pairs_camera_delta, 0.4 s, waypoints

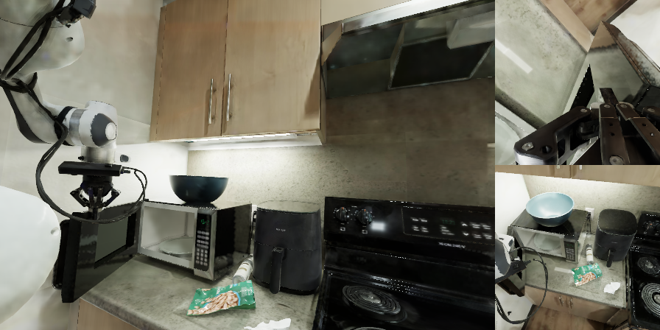R -478 159 626, -12 99 9, -92 -8 -38, 0. Camera 391, 4 -100 8

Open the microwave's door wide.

position x=-59 y=+3 z=-2 rotation rx=+2.3 ry=-8.5 rz=+1.4 grip=-1
